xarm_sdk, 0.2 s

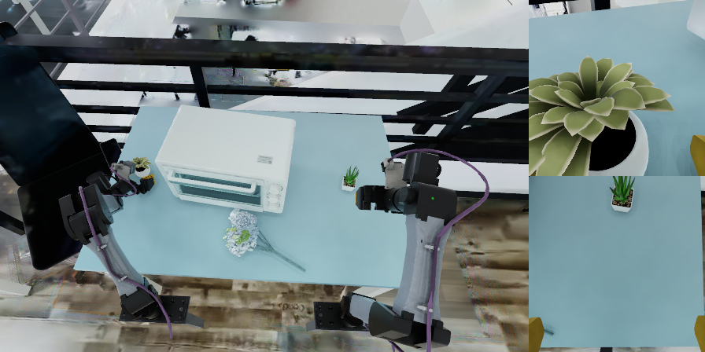R 270 -352 312, 47 -1 -88, -1 -100 0, 93. L 501 481 31, 88 -39 -28, -40 -92 1, 93. Camera -83 -32 979, 53 1 -85, 4 -100 1
right.set_servo_cartesian([269.9, -352.0, 311.7, 179.8, -27.8, -0.4])
right.set_gripper_position(850)
left.set_servo_cartesian([501.3, 481.4, 30.8, 177.2, -73.5, -20.8])
left.set_gripper_position(850)

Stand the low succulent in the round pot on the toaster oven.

left.set_servo_cartesian([512.2, 487.7, 26.7, 179.8, -73.1, -20.4])
